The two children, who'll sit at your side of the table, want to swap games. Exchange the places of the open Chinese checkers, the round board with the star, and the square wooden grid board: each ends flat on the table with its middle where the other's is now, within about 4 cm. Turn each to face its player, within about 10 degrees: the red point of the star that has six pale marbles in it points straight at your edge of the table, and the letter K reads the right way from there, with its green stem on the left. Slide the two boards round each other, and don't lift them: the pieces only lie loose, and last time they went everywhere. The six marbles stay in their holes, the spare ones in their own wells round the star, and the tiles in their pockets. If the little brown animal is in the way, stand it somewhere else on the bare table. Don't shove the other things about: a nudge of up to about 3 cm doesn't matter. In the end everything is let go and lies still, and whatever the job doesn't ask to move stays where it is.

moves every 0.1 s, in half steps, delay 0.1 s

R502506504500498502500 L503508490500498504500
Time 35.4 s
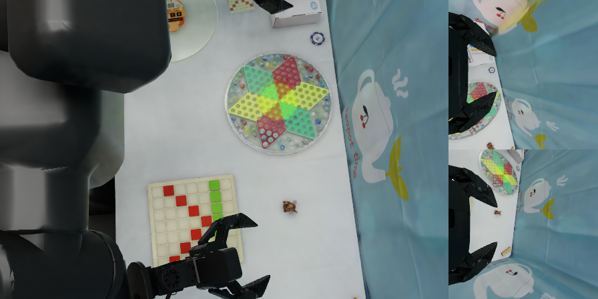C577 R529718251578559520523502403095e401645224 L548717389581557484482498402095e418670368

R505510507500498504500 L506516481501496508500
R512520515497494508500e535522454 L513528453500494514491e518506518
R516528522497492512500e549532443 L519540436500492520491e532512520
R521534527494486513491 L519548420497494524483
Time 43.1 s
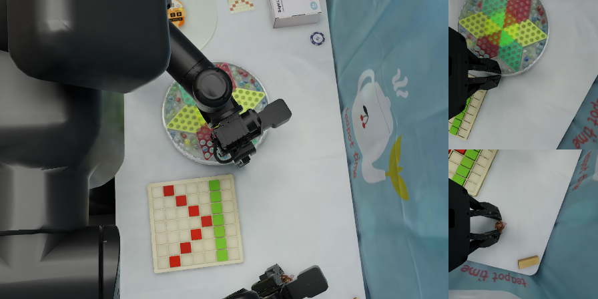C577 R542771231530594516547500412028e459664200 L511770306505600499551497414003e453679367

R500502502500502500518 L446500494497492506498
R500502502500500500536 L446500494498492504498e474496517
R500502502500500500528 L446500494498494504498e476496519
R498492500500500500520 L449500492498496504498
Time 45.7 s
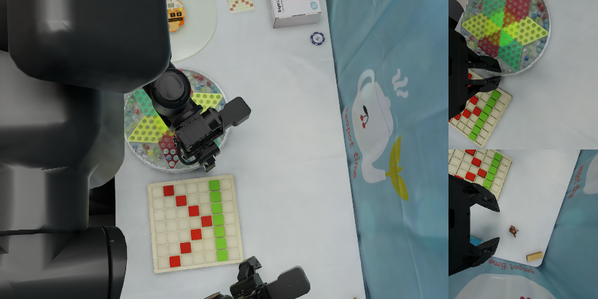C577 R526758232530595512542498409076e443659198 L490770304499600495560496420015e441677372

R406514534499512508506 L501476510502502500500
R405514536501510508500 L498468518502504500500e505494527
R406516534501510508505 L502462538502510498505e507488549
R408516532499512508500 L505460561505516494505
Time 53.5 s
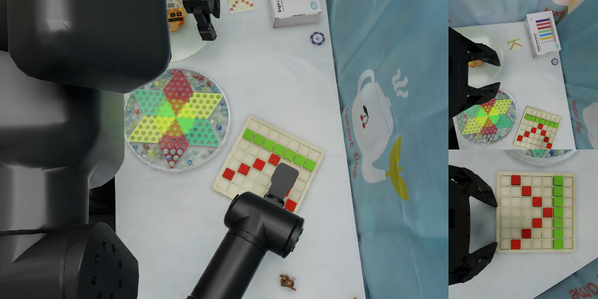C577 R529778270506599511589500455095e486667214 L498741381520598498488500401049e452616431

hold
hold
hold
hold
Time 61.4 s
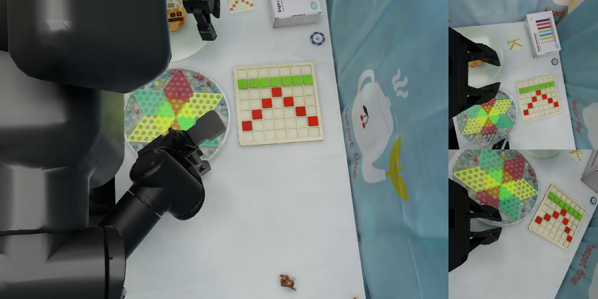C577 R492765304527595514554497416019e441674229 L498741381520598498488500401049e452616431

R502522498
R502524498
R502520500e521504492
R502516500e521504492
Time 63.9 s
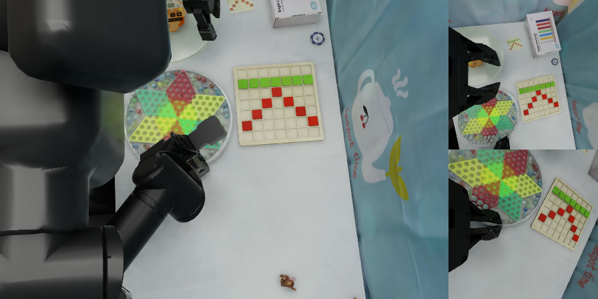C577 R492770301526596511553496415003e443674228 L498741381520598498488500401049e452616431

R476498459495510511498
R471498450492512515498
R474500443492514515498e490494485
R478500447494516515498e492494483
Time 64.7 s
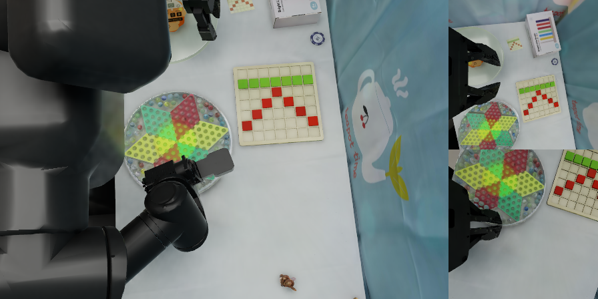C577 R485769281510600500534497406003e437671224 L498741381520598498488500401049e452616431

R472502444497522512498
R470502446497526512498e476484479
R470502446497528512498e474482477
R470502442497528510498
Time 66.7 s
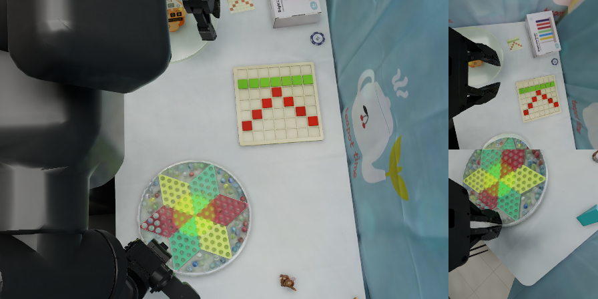C577 R463769244492600503427497431004e407650220 L498741381520598498488500401049e452616431

R482500498500516500498
R486500502500510502498
R492500503500506502498
R496500502e501496488
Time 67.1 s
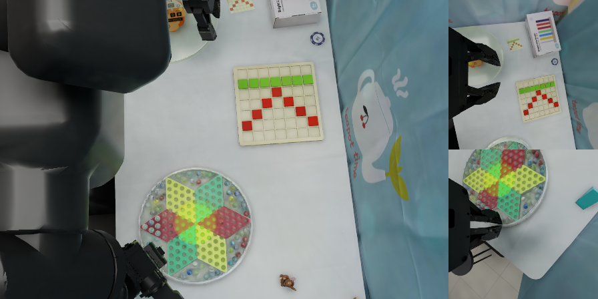C577 R461769243492600503422496437004e406648219 L498741381520598498488500401049e452616431

Re504494484
R496500502
R496500504
R498500504
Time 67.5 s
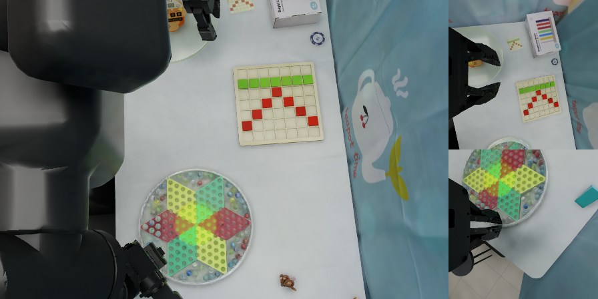C577 R461769243492600503422496438004e406648218 L498741381520598498488500401049e452616431

hold
hold
hold
hold
hold
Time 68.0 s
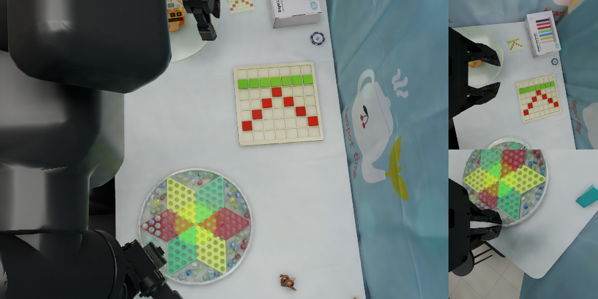C577 R460769243492600504422496438003e406648217 L498741381520598498488500401049e452616431

R500504500
R500508500
R500506498500500500515
R500504498500500500515e506498487
R500502498500500498513e506498487
R500500500500500498506
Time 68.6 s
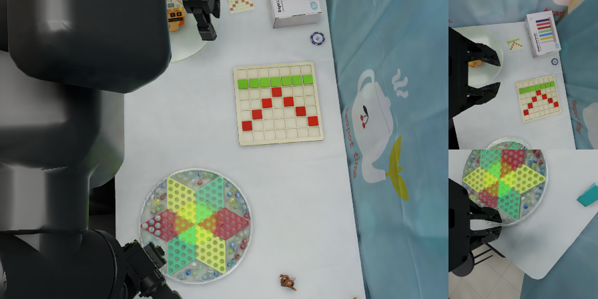C577 R461770243493600504422497438016e407648217 L498741381520598498488500401049e452616431

hold
hold
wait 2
R502494500
R502488500
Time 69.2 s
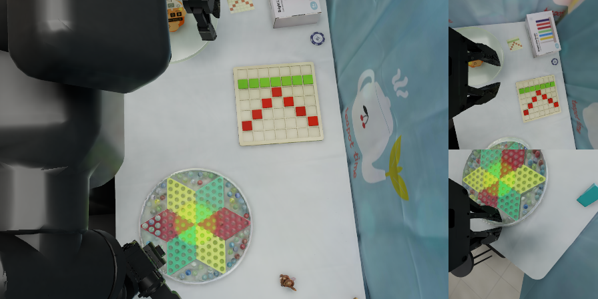C577 R460770243493600504422497438017e407647215 L498741381520598498488500401049e452616431

R502470496500496500500
R503456492500494500500e495474469
R509440475496484496515e497460451
R514430463495474493515
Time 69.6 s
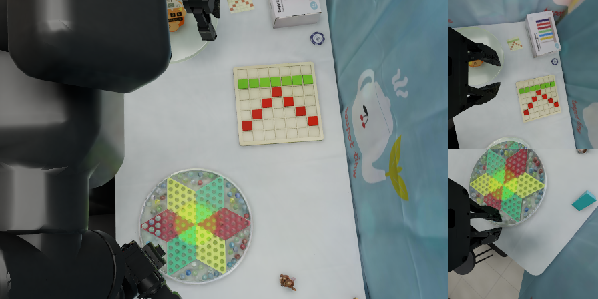C577 R462761242494600503425498434020e406642211 L498741381520598498488500401049e452616431

R517430458497468492525
R519436456497468492518
R512456463497476494517
R507470475498484496510
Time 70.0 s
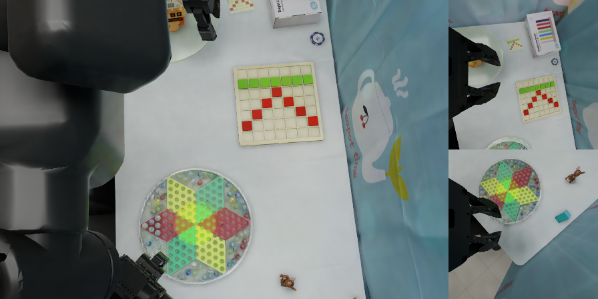C577 R466749235499600500439500421045e407634201 L498741381520598498488500401049e452616431

R501486488498492498505
R501496494
hold
hold
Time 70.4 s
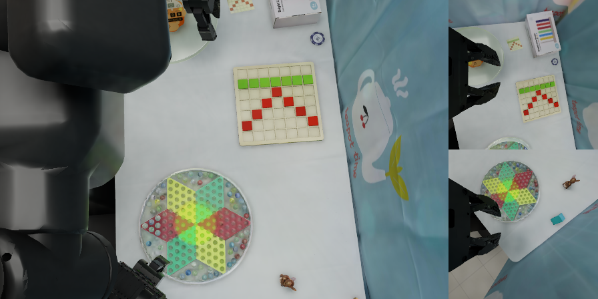C577 R466748233500600499442500419050e408631198 L498741381520598498488500401049e452616431

hold
Le490510499
Le470522495
L492502501e449536490
L487504505e435544485
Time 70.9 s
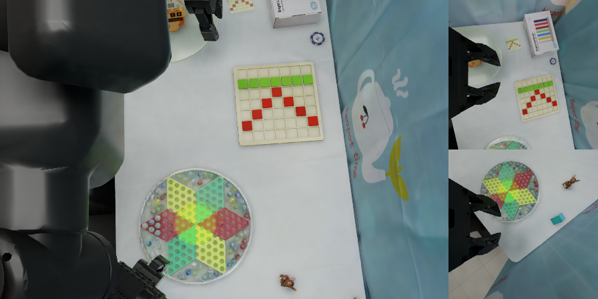C577 R466748233500600500442500419050e408631198 L500740380521598497487500401049e448620430

L487504509e430550480
L483504508e430552474
L485504512e437550471
L484502514e439550467
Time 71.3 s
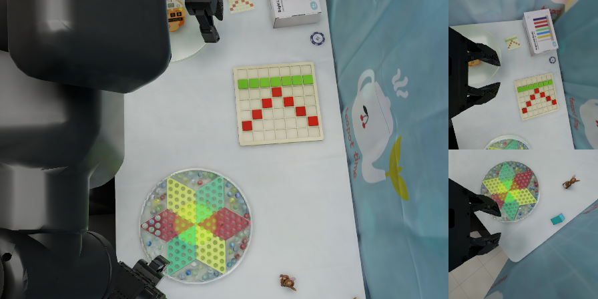C577 R466748233500600500442500419050e408631198 L500740379521598496486499401049e438628426

L484502516502496504500e442548463
L483504512e442556457
L489504511e443562449
L493502507e448566444
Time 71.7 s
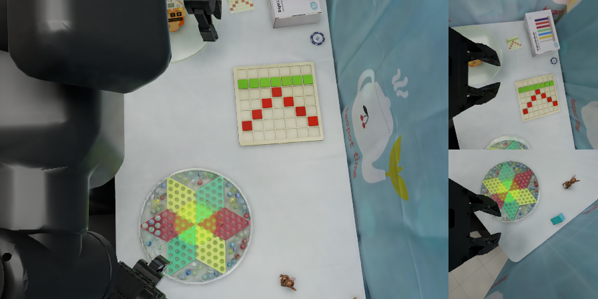C577 R466748233500600500442500419050e408631198 L499741380520598497487499401049e430636421

L495500506e461552453
L498498504
L496500504
L496502502
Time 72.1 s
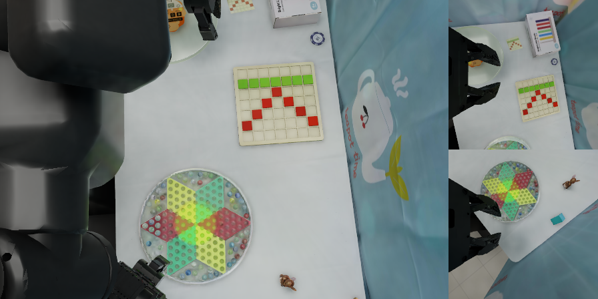C577 R466748233500600500442500419050e408631198 L499740381520598497488499401049e426641417

L496502502
hold
hold
hold
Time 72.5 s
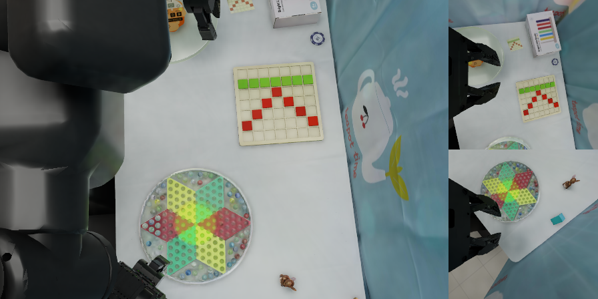C577 R466748233500600500442500419050e408631198 L498741381519598497488500401049e425643415

hold
hold
hold
hold
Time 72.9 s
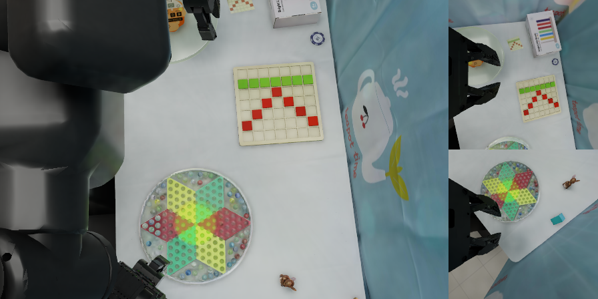C577 R466748233500600500442500419050e408631198 L498741381519598497488500401049e424643415

hold
hold
hold
hold
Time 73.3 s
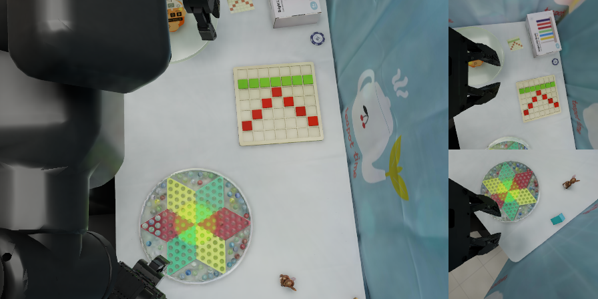C577 R466748233500600500442500419050e408631198 L498741381519598497488500401049e424643415

hold
hold
hold
hold
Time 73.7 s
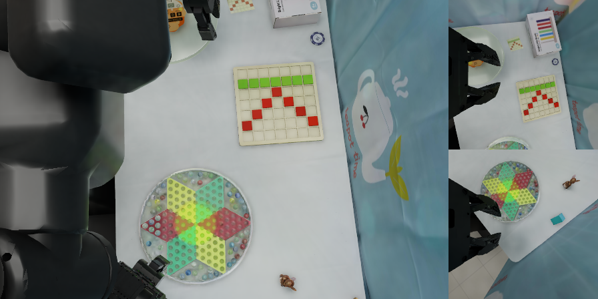C577 R466748233500600500442500419050e408631198 L498741381519598497488500401049e424643415

hold
hold
hold
hold
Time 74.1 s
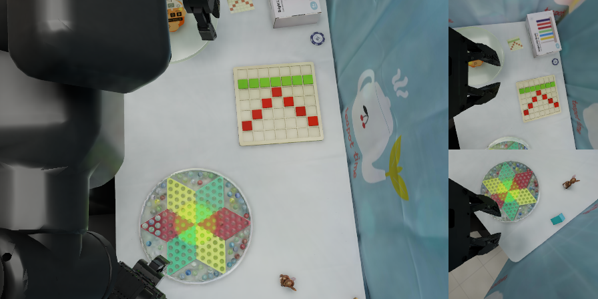C577 R466748233500600500442500419050e408631198 L498741381519598497488500401049e424643415

done
